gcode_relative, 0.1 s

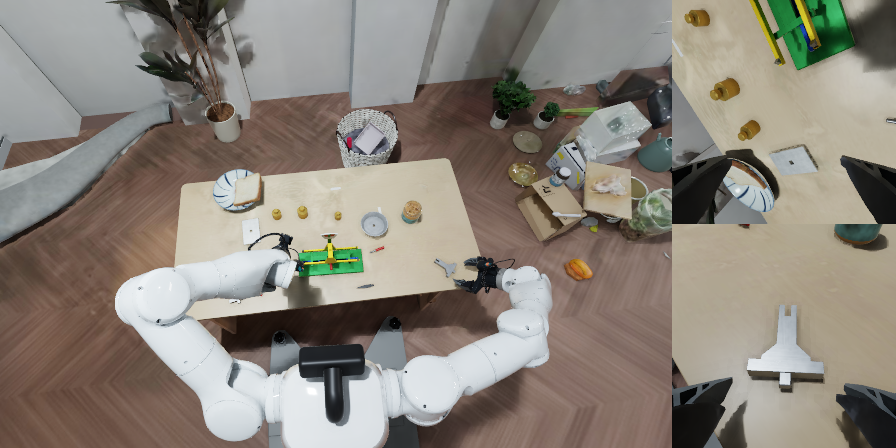R 390 -499 37, 43 56 -71, 79 -62 0, 78. L 439 159 204, 53 7 -84, -79 40 -46, 78. Camera 1 -6 1289, 44 -2 -90, -5 -100 0

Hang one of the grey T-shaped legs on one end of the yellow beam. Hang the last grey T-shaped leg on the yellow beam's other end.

T1 G91 G1 X0.0 Y0.0 Z0.0 A0.0 B0.0 C0.0 S78.5
T2 G91 G1 X-0.9 Y-0.2 Z-0.8 A4.1 B1.0 C-7.0 S78.3
